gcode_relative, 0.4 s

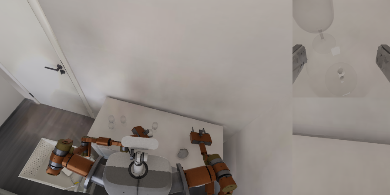R 424 -462 130, 93 -1 -37, -3 -100 -3, 84. L 351 -50 118, 48 -61 -63, -79 -62 1, 55. Camera -159 -29 1416, 56 2 -83, 8 -100 3

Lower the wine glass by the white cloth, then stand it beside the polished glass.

T2 G91 G1 X2.4 Y3.0 Z-19.8 A0.2 B-0.1 C0.2 S49.4
